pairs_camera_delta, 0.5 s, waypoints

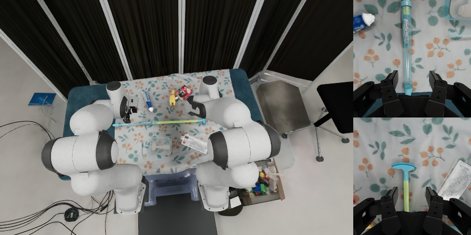R 165 -30 1235, 2 46 89, 4 89 -46, 48. L -297 -2 1232, 1 46 89, 4 89 -46, 54. Camera 1252, -1 -45 -89

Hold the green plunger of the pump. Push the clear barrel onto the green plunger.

R: position x=-13 y=+29 z=+101 rotation rx=+0.0 ry=-0.2 rz=-0.4 grip=+1 | L: position x=-3 y=+28 z=+96 rotation rx=+0.5 ry=-0.5 rz=-0.9 grip=+1
